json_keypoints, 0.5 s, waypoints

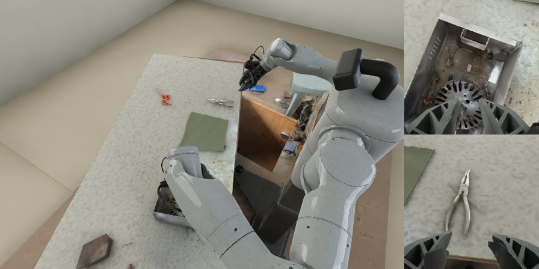R 423 -331 102, 54 29 -79, 43 -90 -3, 44. L 349 302 153, 21 -25 -95, -76 -65 0, 20. Camera 128 572 853, 32 -54 -78, -86 -51 0
{"right": {"points": [358.1, -365.7, 196.3, 409.3, -302.1, 102.7, 437.0, -359.7, 100.6]}, "left": {"points": [324.4, 331.8, 266.6, 334.0, 289.0, 153.1, 364.4, 314.8, 153.0]}}

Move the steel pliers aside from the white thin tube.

{"right": {"points": [373.8, -369.5, 191.1, 415.2, -318.4, 85.8, 438.3, -377.7, 85.3]}, "left": {"points": [324.5, 333.5, 266.0, 334.2, 291.0, 152.5, 364.5, 316.9, 152.4]}}
